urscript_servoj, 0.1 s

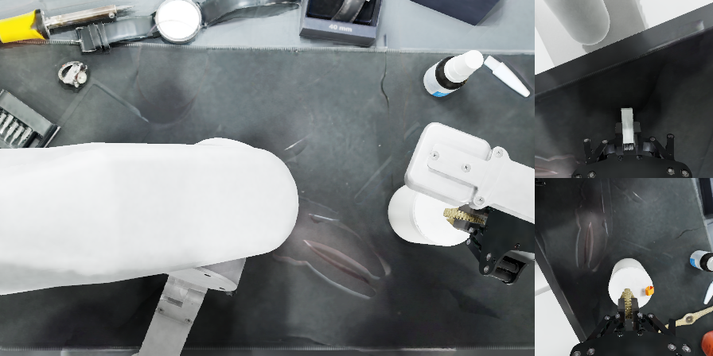R joints 126 76 -132 -131 59 59 34, 291 -204 147, 9 24 -97, 93 -36 -1, 7. L joints -97 13 124 -102 0 -28 -60, 243 42 31, -23 9 -97, 35 94 1, 12. Camera 297 18 726, 6 -8 -100, -3 -100 8
servoj([2.1923, 1.3214, -2.3106, -2.2910, 1.0303, 1.0243, 0.5856]) # right
rq_move(231) # right
servoj([-1.6866, 0.2315, 2.1619, -1.7817, 0.0054, -0.4872, -1.0427]) # left
rq_move(212) # left

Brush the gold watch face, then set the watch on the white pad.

servoj([2.1953, 1.3246, -2.3104, -2.2909, 1.0300, 1.0242, 0.5861]) # right
rq_move(255) # right
servoj([-1.6836, 0.2296, 2.1644, -1.7821, 0.0030, -0.4913, -1.0422]) # left
rq_move(255) # left
